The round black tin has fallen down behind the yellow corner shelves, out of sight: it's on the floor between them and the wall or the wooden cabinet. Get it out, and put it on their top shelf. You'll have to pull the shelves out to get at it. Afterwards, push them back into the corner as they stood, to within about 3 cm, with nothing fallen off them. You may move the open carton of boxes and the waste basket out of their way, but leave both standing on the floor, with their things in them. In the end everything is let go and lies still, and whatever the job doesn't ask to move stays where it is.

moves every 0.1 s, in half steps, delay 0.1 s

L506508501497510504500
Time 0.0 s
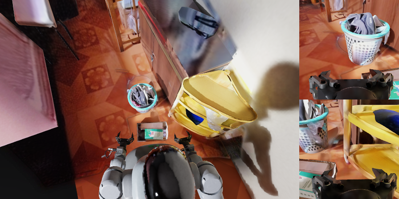C569 R559832310483560578598498522097e590752169 L449826308506556582600500492097e434753161

L512516502493520507500
L521528507487534512488
L527536507484544516488e397512560
L530540510482552520481e379512582
L536548510481558523487
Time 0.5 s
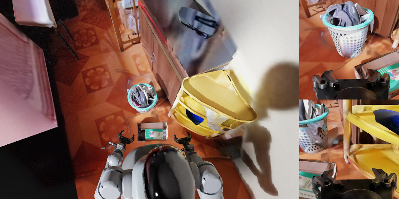C569 R559832310483560578598498522097e590752169 L455832309522566572593507464085e419755171

L534548512481558523482
L534550510479558523488
L534550510479558523482
L532548510479558523488
L530550510479558523482
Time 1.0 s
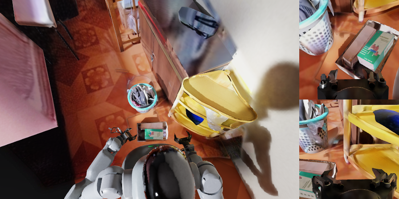C569 R559832310483560578598498522097e590752169 L465844310539583540559511420059e395759202

L528550511479558523488
L525546509482550520485
L521540509486542516491
L519532504487532512491
L509522509491524511495
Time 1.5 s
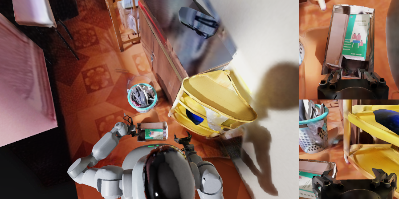C569 R559832310483560578598498522097e590752169 L473855311535593508516503401038e392762235

L507514505495514507495
L506510503496508502500e518514512
L500508500e512512500
L500502502
hold
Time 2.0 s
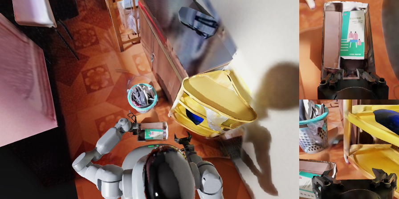C569 R559832310483560578598498522097e590752169 L474857312531595502506500400032e396765242

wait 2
L502518498
L504534498
L509560495
L511576495
L509578493
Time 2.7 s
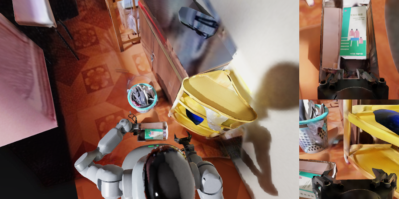C569 R559832310483560578598498522097e590752169 L476865313532595502506500400032e399767242

L505574495e539532493
L498552496e531524490
L493532495
L476512501
L470504500
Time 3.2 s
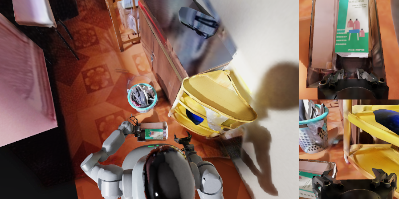C569 R559832310483560578598498522097e590752169 L476878311531595501505499400032e405772241

L449502498
L435502498
L415504497
L413504495
L409504496
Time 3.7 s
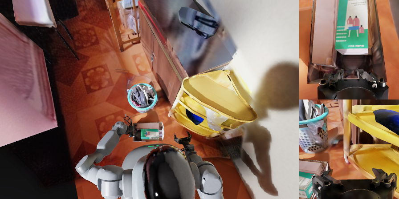C569 R559832310483560578598498522097e590752169 L463878311533595501505500400032e399768238

L408504494
L408504494
L408504494
L411504495
L409504496
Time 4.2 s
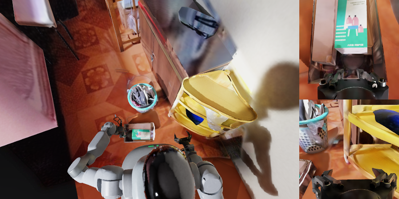C569 R559832310483560578598498522097e590752169 L442878310532595501505500400032e392762235

L408504494
L406504494
L406504494
L406504494
L406504494e491490495
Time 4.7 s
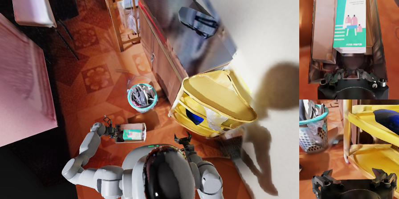C569 R559832310483560578598498522097e590752169 L422878308533595501505500400032e387756233

L409502496e494492497
L419504494
L425504494
L443502497
L455500498
